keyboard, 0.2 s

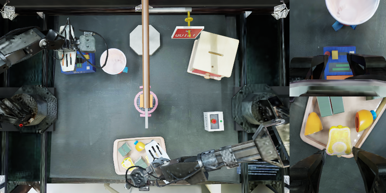R 47 785 -202, -12 99 -6, -50 -1 87, 45. L -235 736 186, 27 96 3, 6 1 -100, 32. Camera 861, 0 100 4, 100 0 0

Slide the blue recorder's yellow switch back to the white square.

R> x45 L> a1 f5 w2 x1
